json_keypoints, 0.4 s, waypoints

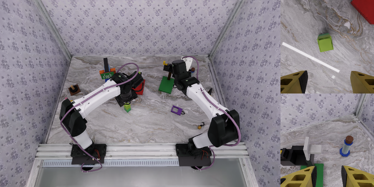R 416 -251 234, 81 -30 -50, -35 -94 0, 29. L 246 78 168, 19 3 -98, 51 -86 8, 54. Camera -169 -1 957, 50 0 -86, 0 -100 -1
{"right": {"points": [318.6, -214.8, 293.8, 424.5, -228.2, 233.7, 407.1, -274.3, 233.5]}, "left": {"points": [223.0, 74.6, 286.2, 264.9, 46.2, 171.3, 227.2, 109.1, 165.6]}}

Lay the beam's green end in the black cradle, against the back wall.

{"right": {"points": [318.6, -214.8, 293.7, 424.5, -228.0, 233.5, 407.0, -274.6, 233.4]}, "left": {"points": [223.6, 45.3, 264.3, 263.5, 28.5, 146.4, 219.6, 87.8, 146.2]}}
